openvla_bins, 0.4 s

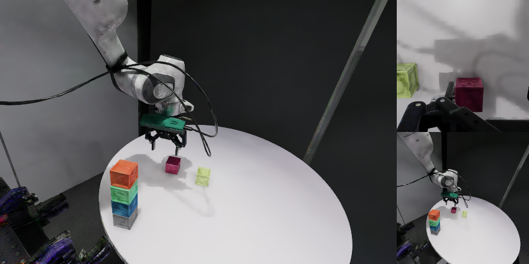R -127 77 767, -14 88 45, -98 -20 8, 88. Camera 573, 13 -88 -46

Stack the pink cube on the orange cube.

135 137 160 128 126 127 254
